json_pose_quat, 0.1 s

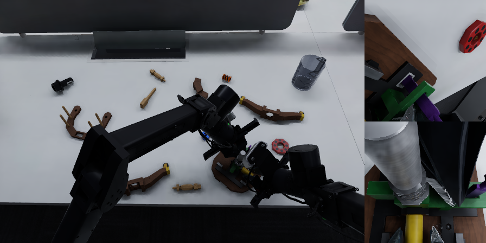R 265 -165 30, 46 53 -71, 75 -66 -1, 26. L 315 -156 50, -16 -63 -76, 28 -77 57, 0. Camera 4 4 707, 54 2 -84, -1 -100 -3
{"right": {"position": [0.265, -0.165, 0.030], "rotation": [0.158, -0.844, -0.379, -0.344], "gripper": 0.026}, "left": {"position": [0.315, -0.156, 0.050], "rotation": [0.321, 0.933, 0.108, -0.125], "gripper": 0.000}}

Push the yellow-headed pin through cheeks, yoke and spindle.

{"right": {"position": [0.264, -0.165, 0.030], "rotation": [0.161, -0.844, -0.381, -0.341], "gripper": 0.027}, "left": {"position": [0.309, -0.157, 0.049], "rotation": [0.313, 0.934, 0.109, -0.137]}}
